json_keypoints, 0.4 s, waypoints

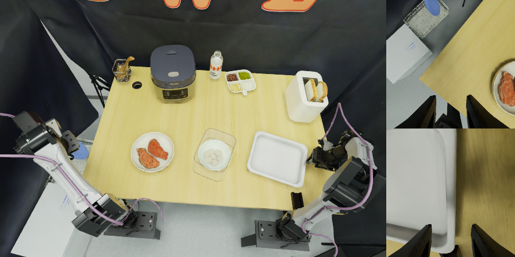R 282 -459 84, 7 24 -97, -28 -93 -25, 39. L 189 509 296, 32 24 -92, 65 -76 3, 29. Camera -100 49 1009, 49 3 -87, 7 -100 0
{"right": {"points": [273.9, -487.9, 200.5, 290.5, -432.0, 91.6, 274.1, -486.8, 76.9]}, "left": {"points": [150.2, 480.8, 406.2, 204.6, 490.7, 296.9, 173.2, 527.7, 295.4]}}

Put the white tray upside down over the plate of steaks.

{"right": {"points": [273.7, -488.1, 200.7, 290.4, -431.8, 91.8, 273.9, -487.2, 77.0]}, "left": {"points": [141.0, 490.4, 416.6, 202.7, 511.9, 312.9, 170.9, 549.9, 313.7]}}
